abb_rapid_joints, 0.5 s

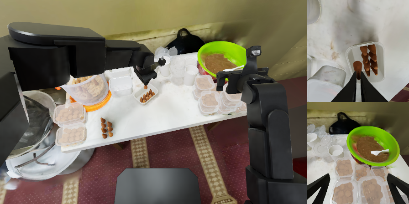R joints -1 10 -3 -116 -4 2 59, 548 -258 249, 85 -6 -52, 1 -99 12, 99. L joints 68 -10 -106 51 79 -10 -61, 633 64 93, 0 1 -100, -83 -55 0, 7. Torso joints 0. Base. Camera 218 25 623, 50 0 -87, 0 -100 0
T_ROB_R: MoveAbsJ [-1.5,9.6,-2.6,-116.1,-3.8,1.6,59.0], vmax, fine, tool0;
T_ROB_R: g_MoveTo 99.1;
T_ROB_L: MoveAbsJ [68.3,-10.4,-106.1,51.1,79.0,-9.8,-61.2], vmax, fine, tool0;
T_ROB_L: g_MoveTo 6.6;
Set_torso [0.0];
Set_base [0.0,0.0,0.0];

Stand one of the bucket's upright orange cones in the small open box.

T_ROB_L: MoveAbsJ [66.2,-7.2,-106.2,42.9,77.9,-13.2,-58.3], vmax, fine, tool0;
T_ROB_L: g_MoveTo 1.7;
